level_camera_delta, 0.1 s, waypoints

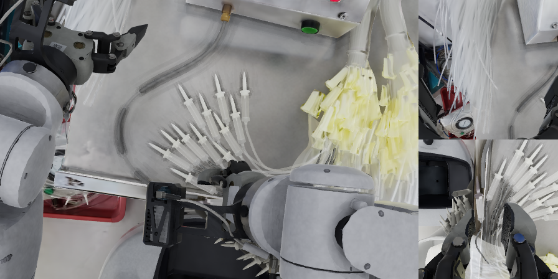R 7 647 -52, -41 91 4, 8 0 100, 31. L -143 599 185, 24 62 75, 95 1 -31, 121. Camera 754, 0 100 4, 100 0 0

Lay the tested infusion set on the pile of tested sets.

R503511496500500500491
